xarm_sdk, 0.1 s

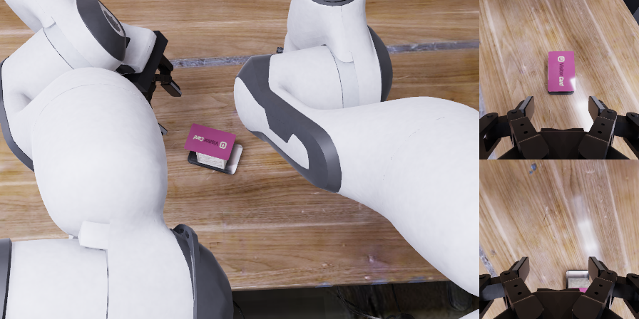R 562 -94 168, 0 0 -100, -94 34 0, 74. L 591 134 146, -16 -44 -88, -94 35 0, 68. Camera 157 35 1006, 36 -2 -93, -6 -100 0
right.set_servo_cartesian([562.1, -93.6, 168.3, -179.9, 0.0, -110.0])
right.set_gripper_position(737)
left.set_servo_cartesian([591.1, 134.3, 145.7, -179.7, -28.2, -110.6])
left.set_gripper_position(676)

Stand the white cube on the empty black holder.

right.set_servo_cartesian([562.2, -93.7, 168.4, -180.0, 0.0, -110.0])
right.set_gripper_position(736)
left.set_servo_cartesian([592.8, 141.9, 168.6, -180.1, -28.2, -110.4])
left.set_gripper_position(678)
